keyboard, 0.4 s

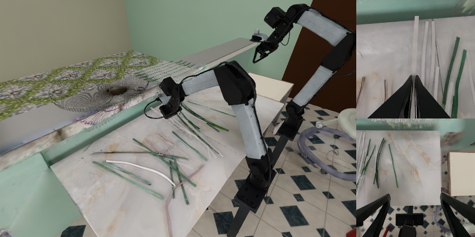R 430 305 932, -32 90 29, 66 -1 75, 98. L -62 552 741, -34 86 37, 74 0 68, 8. Camera 617, 0 61 79, 100 0 0

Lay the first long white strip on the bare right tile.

L> w1 x6
